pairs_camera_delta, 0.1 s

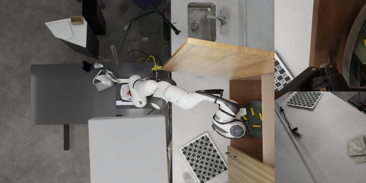R 670 197 1479, 42 -4 91, 90 -11 -42, 27. Camera 2010, 1 -2 -100

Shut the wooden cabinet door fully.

position x=-17 y=+0 z=-37 rotation rx=+0.1 ry=+2.7 rz=+0.5 grip=-1
